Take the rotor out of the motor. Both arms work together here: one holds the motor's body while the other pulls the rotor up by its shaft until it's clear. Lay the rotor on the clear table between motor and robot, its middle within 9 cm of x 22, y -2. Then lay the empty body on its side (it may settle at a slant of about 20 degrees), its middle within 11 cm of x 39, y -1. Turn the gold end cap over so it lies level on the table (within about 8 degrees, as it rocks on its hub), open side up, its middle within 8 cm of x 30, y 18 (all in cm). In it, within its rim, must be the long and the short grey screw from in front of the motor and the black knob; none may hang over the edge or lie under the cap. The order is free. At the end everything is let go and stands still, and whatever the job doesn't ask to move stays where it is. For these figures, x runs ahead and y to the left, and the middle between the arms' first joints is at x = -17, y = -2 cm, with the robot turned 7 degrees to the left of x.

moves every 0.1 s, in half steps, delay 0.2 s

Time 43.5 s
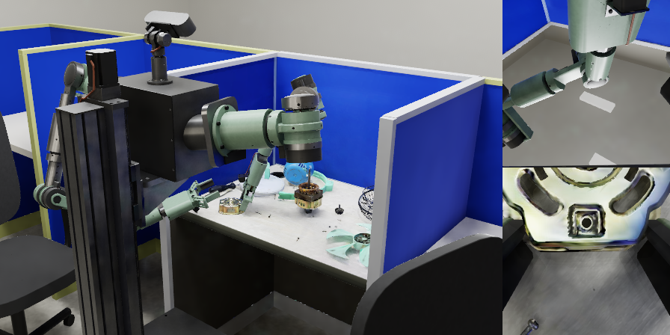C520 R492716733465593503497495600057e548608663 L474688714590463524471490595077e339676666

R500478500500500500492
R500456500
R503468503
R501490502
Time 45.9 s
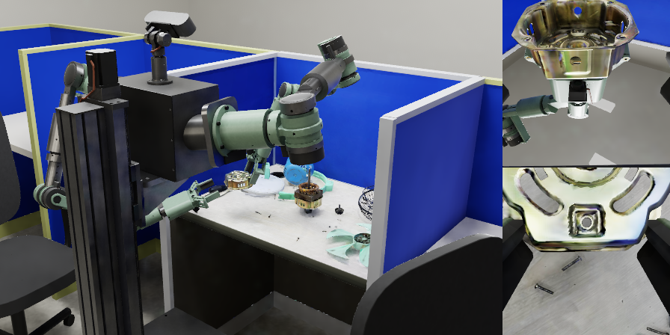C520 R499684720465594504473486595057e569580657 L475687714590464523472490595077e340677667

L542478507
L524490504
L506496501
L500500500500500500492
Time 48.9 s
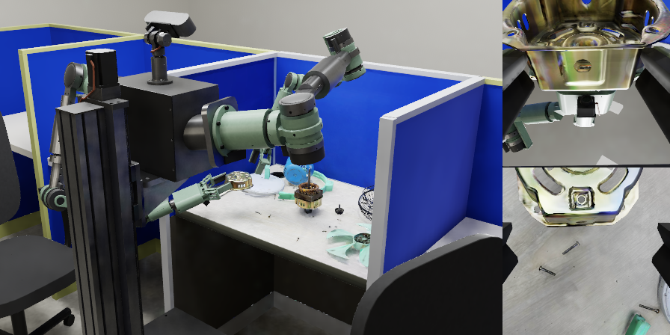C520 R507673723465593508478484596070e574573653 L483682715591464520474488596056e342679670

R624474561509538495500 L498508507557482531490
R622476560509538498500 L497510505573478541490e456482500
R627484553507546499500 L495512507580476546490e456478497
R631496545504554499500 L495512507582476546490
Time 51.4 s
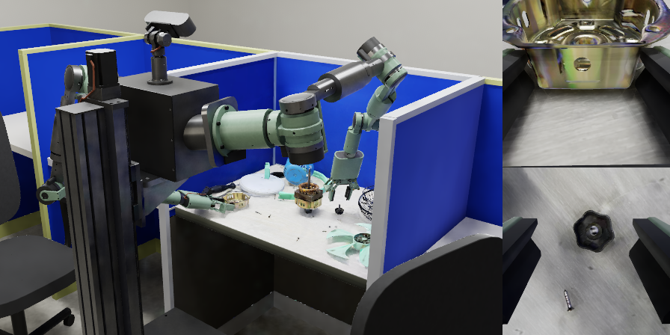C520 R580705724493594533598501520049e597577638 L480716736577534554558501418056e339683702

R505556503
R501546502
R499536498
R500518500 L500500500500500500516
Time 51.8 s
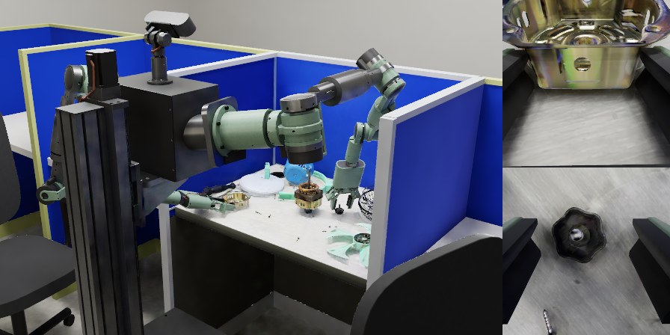C520 R582716724493594533598501520049e597583640 L480716736577534554558501418056e340683702

R500506500 L500500500500500500516
L500500500500500500513
hold
hold
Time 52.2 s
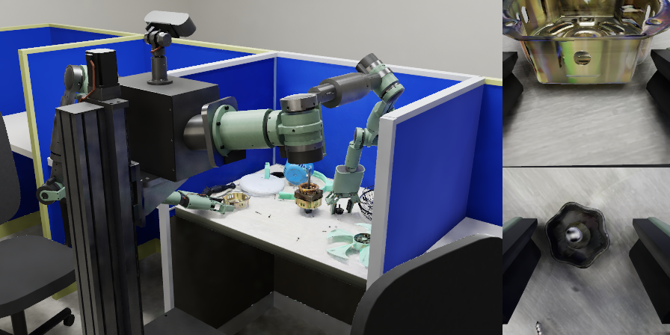C520 R582718725493594533598500520049e597586640 L480716736576535554558501418069e339683702

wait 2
R500500500500502500492
R500500500500502500492
R500500500500500500484
R500500500500500500484
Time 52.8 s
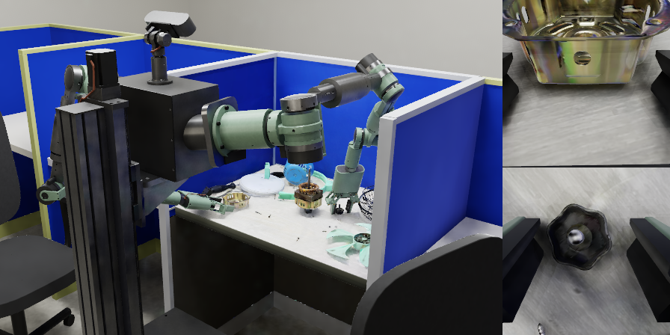C520 R582717725493594533598501519040e597586640 L480716736576535554558501418069e339683702

R500500500500500500484
R500500500500500500484
R498500501500500500492
R498500501500500500492
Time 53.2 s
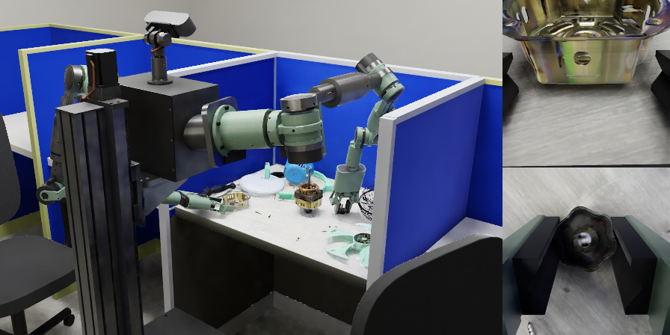C520 R583717725494594533598500519027e597586640 L480716736576535554558501418069e339682702

R498470501500500500492 L481492487
R498440501 L464484475
R483418535500504503490 L460474458503502497500
R465414568499506506490 L462466445505502493500
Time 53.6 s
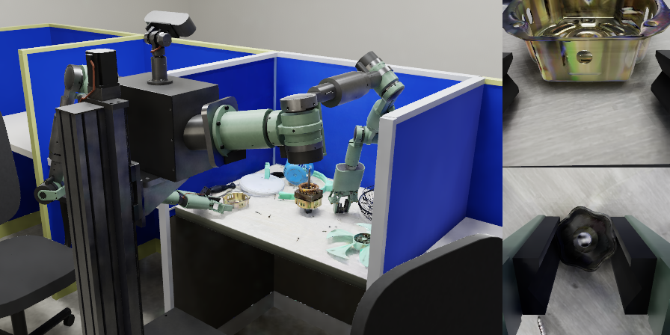C520 R581712725493594533598500521027e595583641 L477714734576535554558500419069e336681699

R437444594498504507490 L476454427508504485505e460474429
R421478602496502508490 L489442418513504481505e470476429
R388494578496496508490 L494454430511504485505
R368498547498490504490 L496468451507504489500
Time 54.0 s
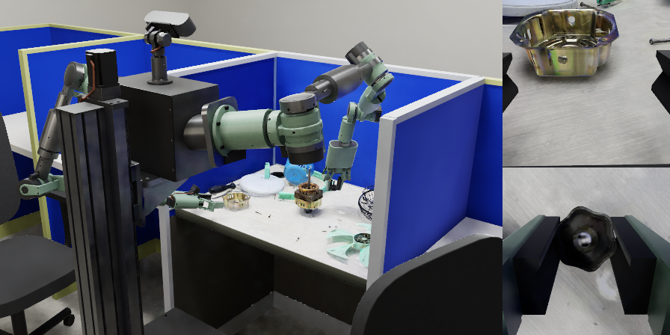C520 R571699744490594532598505517027e586581648 L471705720580523555556500417072e329677690

R363498523500484500490 L498484478503502495500
R359498508502480499490 L499496496
R361496496503480497490
R363496489502480496490
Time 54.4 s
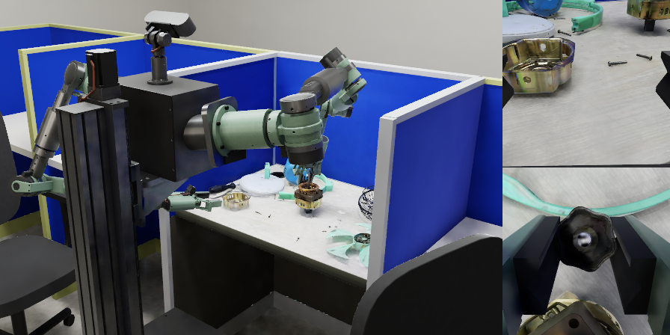C520 R543699750485594530596507527027e571584657 L472700713583518554555499416073e327675686

R362496484502478496490
R363498482502478496490
R363498482502478496490
R361498483502478496490
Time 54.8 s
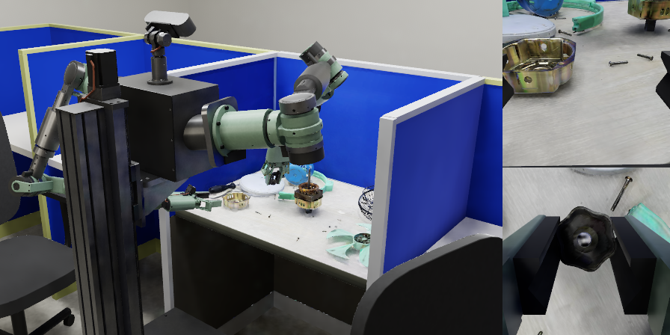C520 R513698747482594529591504541027e557581661 L471700713583518554555499416073e327675686

R379502483503482497490
R399504485503486497490
R438520491502490499490
R471536496
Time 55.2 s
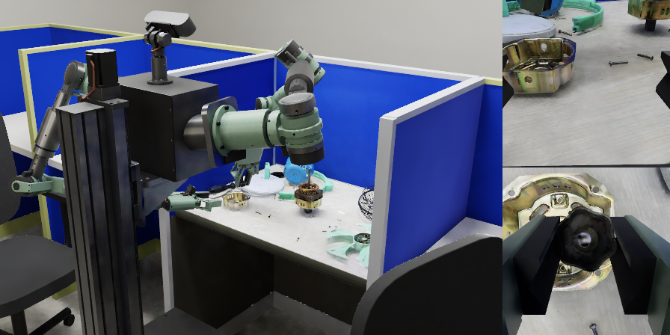C520 R488698743480594528584502554027e544581664 L471700713583518554555499416073e327675686

R490524498
R499506498e504514502
Re507508499
hold
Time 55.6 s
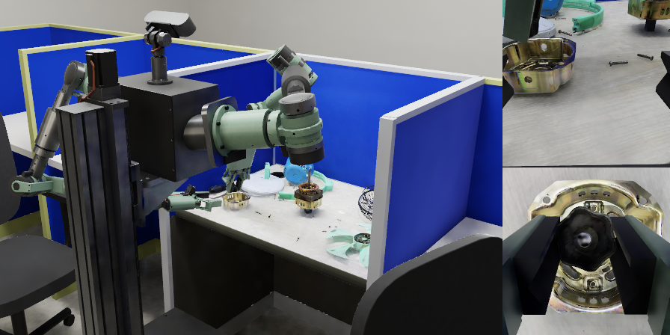C520 R484703743480594528583500556027e540584665 L471700713583518554555499416073e327675686

hold
hold
hold
hold
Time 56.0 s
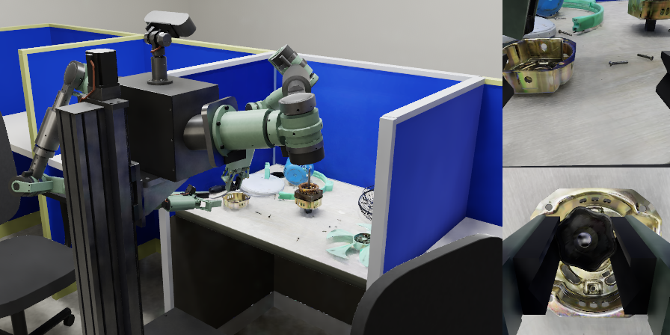C520 R484702743480594528583501556027e540585665 L471700713583518554555499416073e327675686

R507522499
R513544500
R509550498499502498490
R504544499
R502538499
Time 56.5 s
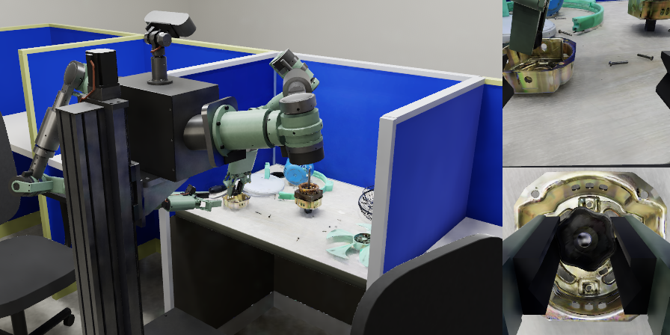C520 R487709743481594528584501555027e541589665 L471700713583518554555499416073e327675686

R500534500e509540498
R499518498500500500514e509528498
R499506498500500500513
R500500500500500500510
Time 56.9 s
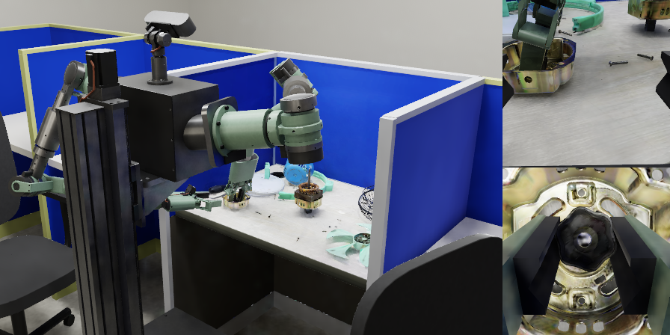C520 R485716743481594528584501555028e541595665 L471700713583518554555499416073e327675686

hold
hold
hold
hold
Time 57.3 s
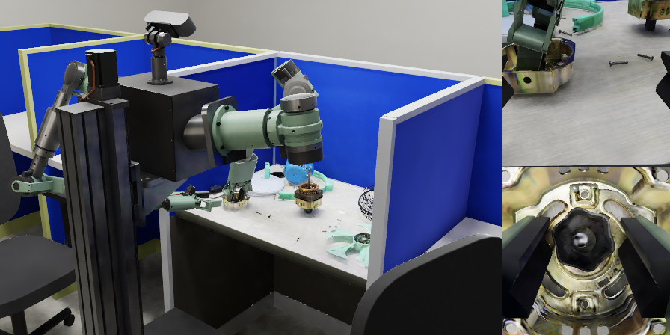C520 R485716743481594528584501555037e542594665 L471700713583518554555499416073e327675686

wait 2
R506472492
R510444484
R540434467491492492496
R565438444480484483500
R583468431472482476489
R592498426467480473492e506508501
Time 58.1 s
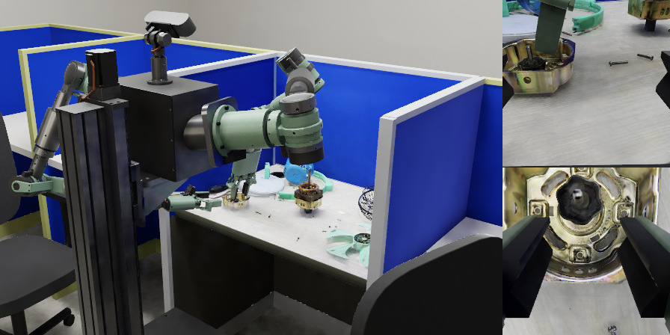C520 R494704735486597520580499560034e545587665 L471700713583518554555499416073e327675686

R559526449476486484494e503534503
R525546480491494495500
R508538491
R502520496
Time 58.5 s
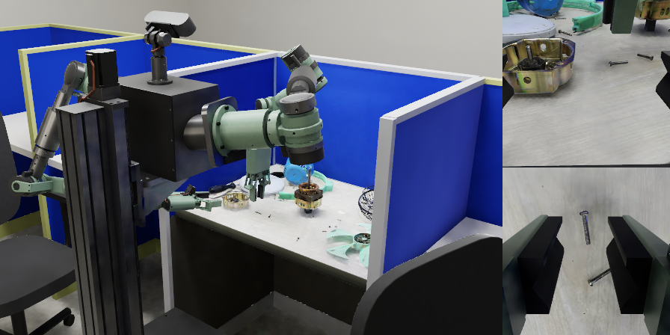C520 R506707724496600503573501568024e547586664 L471700713583518554555499416073e327675686

R500510500
R500508500
R500506500
Re504512499
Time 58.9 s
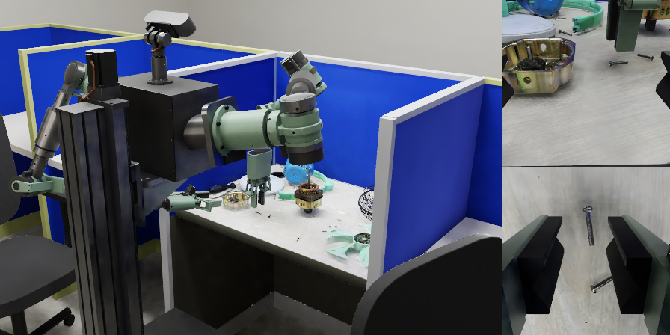C520 R507711723497600502573501568024e546590665 L471700713583518554555499416073e327675686

Re504510499
hold
hold
hold
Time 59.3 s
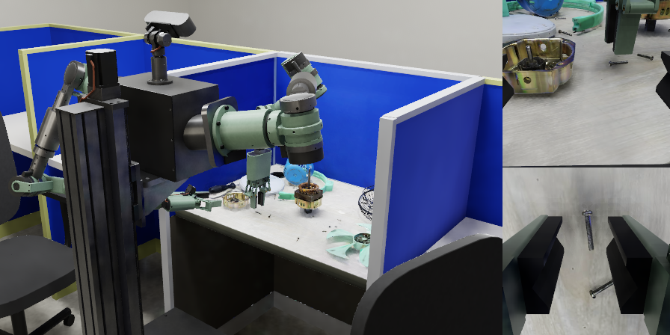C520 R506711724497600502573501569024e547592665 L471700713583518554555499416073e327675686

R507516496502486499500
R515534493502470499500
R512534495499482498500
R503526497
R498516501
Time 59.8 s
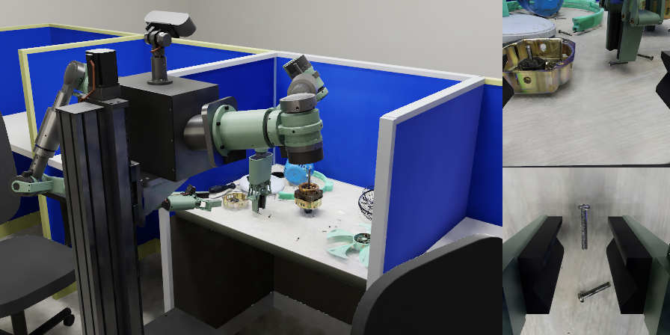C520 R509716723497600502564500577024e548594664 L471700713583518554555499416073e327675686

R500512500e507522496
R500506500500500500476e510516497
R500504500500498500476
R501500504503498500487
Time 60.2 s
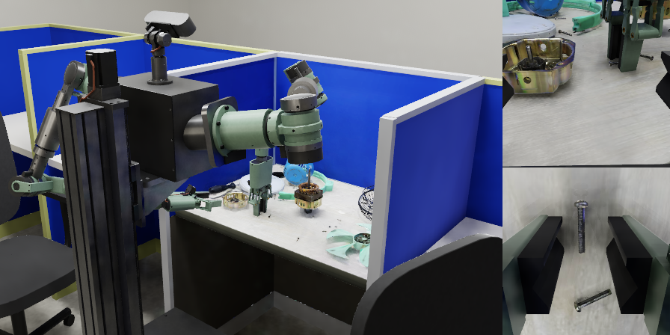C520 R510718724498600503565500576014e548597664 L471700713583518554555499416073e327675686

hold
hold
hold
R500472500
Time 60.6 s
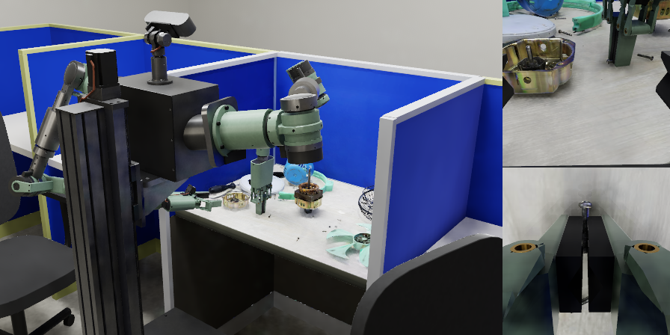C520 R509718724497600503564499577003e549596664 L471700713583518554555499416073e327675686

R500444500
R471426519509482498498
R446418535517466496498
R414452550527448495498
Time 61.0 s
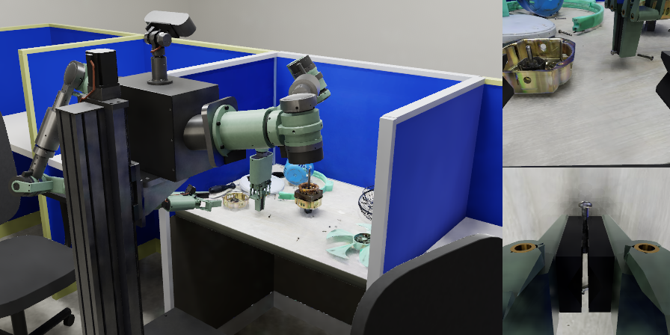C520 R509709724499600504560497580003e548592664 L471700713583518554555499416073e327675686

R399488563533436496498e458504506
R417502548526450497498e470520504
R439502533519466497498
R470502517510484500498
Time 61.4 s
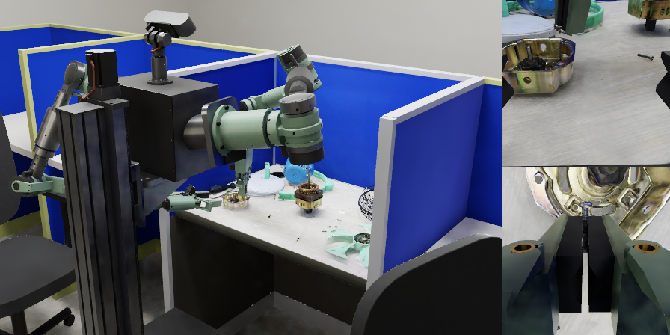C520 R488703735494597524525478594003e542587665 L471700713583518554555499416073e327675686

R491500505
hold
hold
hold
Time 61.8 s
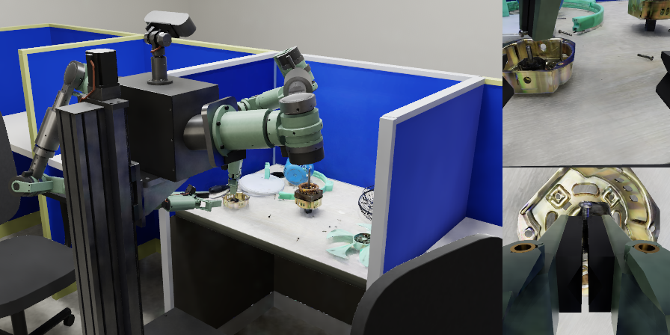C520 R485703737493596527518474595003e540589665 L471700713583518554555499416073e327675686

R500516500
R500532500
R500538500
R500536500
R499520498499498498514e502528499
R499506498499498498508e504518499
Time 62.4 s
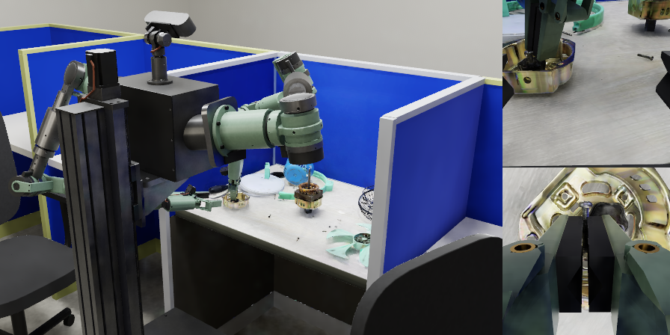C520 R485710737493596527518475595003e540593665 L471700713583518554555499416073e327675686

R500500500500500500506
hold
hold
hold
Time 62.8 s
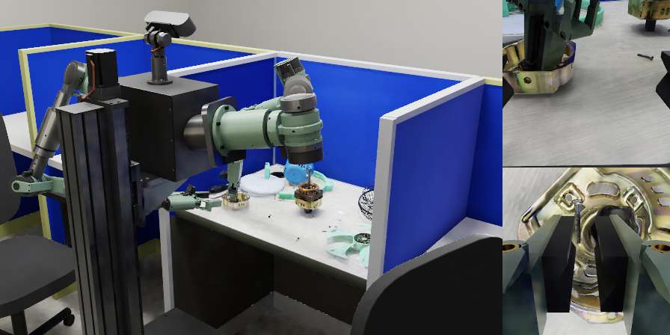C520 R485711737494596527517475595010e540595665 L471700713583518554555499416073e327675686

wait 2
R502476493
R504450486
R528456477495532504500
R551470471491562508500
R563486469488576507505
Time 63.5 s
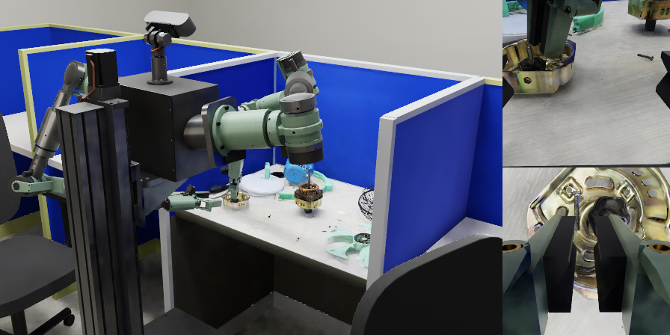C520 R487704734495596526528476593010e543590665 L471700713583518554555499416073e327675686

R567498468485586507505e527498495
R565500469484588508508e530508496
R564500470485588510505
R565500469486588509507
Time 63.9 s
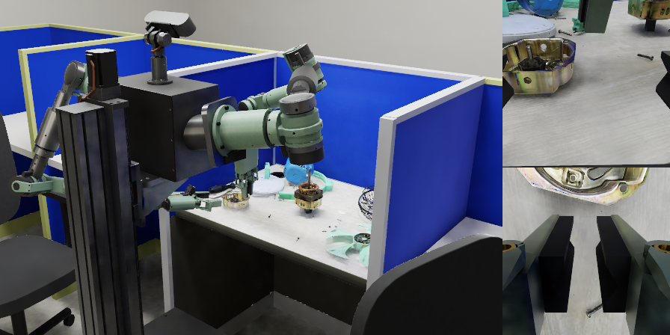C520 R501703727503599516579488561014e548586664 L471700713583518554555499416073e327675686

R565500469485588510505
R561504470486580509507
R556510474488570507505
R534528485494540505500
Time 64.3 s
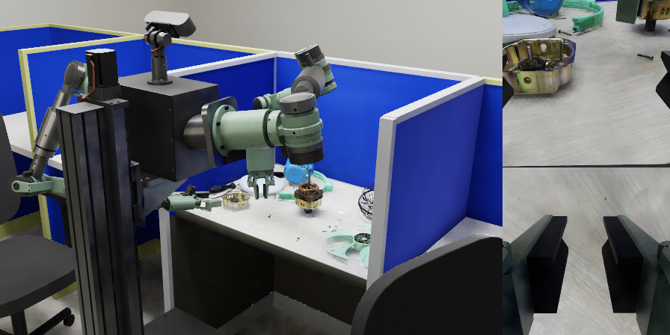C520 R514702721502600504600498500021e555588663 L471700713583518554555499416073e327675686

R515544493497516503500
R506534498498506501500
R500520497
R500510500
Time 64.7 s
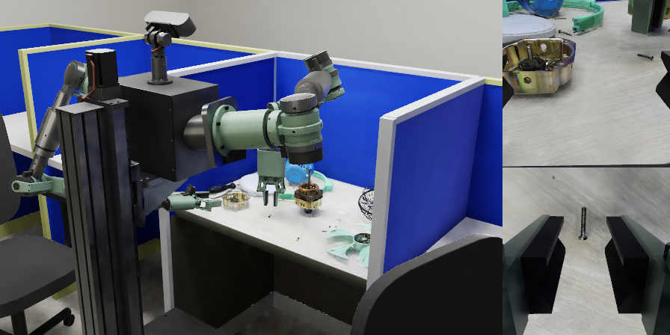C520 R518709718499600499598501480023e559591662 L471700713583518554555499416073e327675686

R500508500
R500504500
hold
hold
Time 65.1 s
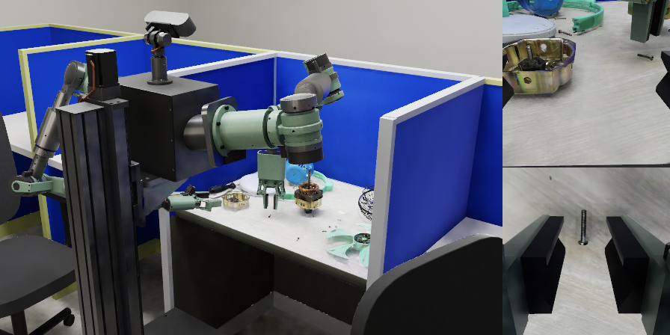C520 R518710718499600499598501480023e559594662 L471700713583518554555499416073e327675686

hold
R499520498500504500500
R497538500500508500500
R497536497
R499526498
R500516500
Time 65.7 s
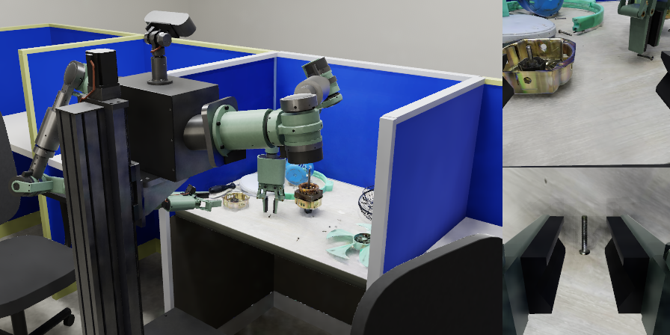C520 R518716718499600499597501477023e558596662 L471700713583518554555499416073e327675686

R500512500
R500506500500500500477
R500502500500500500477
R503500503502498499487e504504499
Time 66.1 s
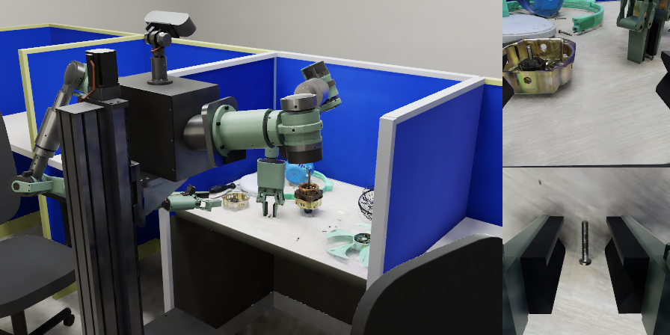C520 R519718718500600499597500476014e558598662 L471700713583518554555499416073e327675686

R497496505e504502499
hold
hold
R500476500
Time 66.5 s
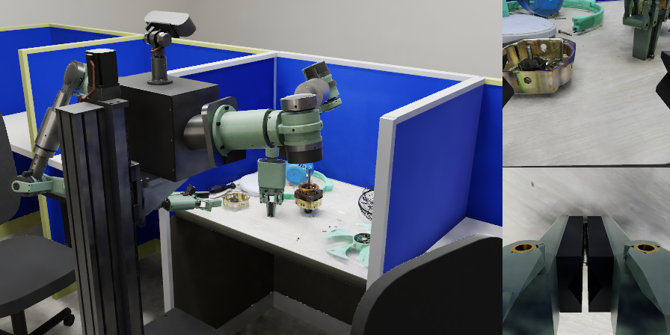C520 R519718718500600499597500477002e558598662 L471700713583518554555499416073e327675686

R499452498
R483428514504488499499
R465414524510474500499
R435448544519450497499
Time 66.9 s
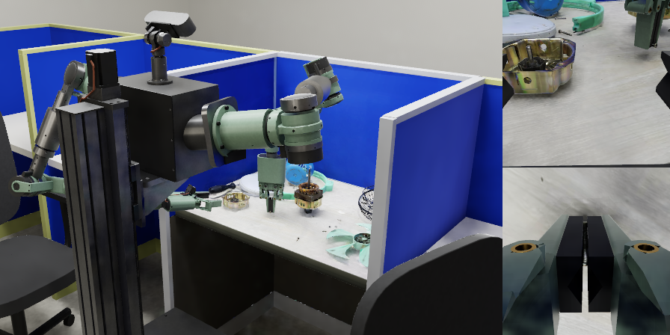C520 R518709719501600501598499480002e558593662 L471700713583518554555499416073e327675686

R408484561527430495499
R399500560527428495499
R404502556525432495499
R429502543519450497499
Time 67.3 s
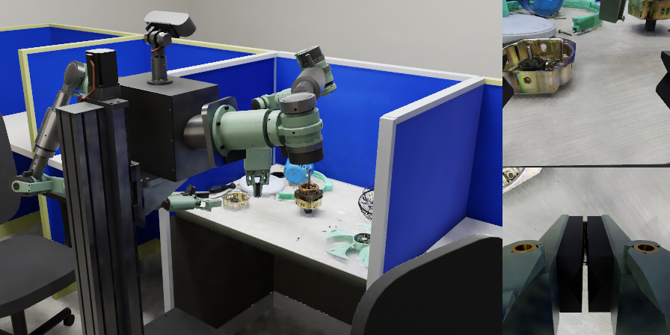C520 R501702730499598517596497526002e552588663 L471700713583518554555499416073e327675686

R450502531512466498499
R476502515504484499499
R493500504e504512499
Re509508498
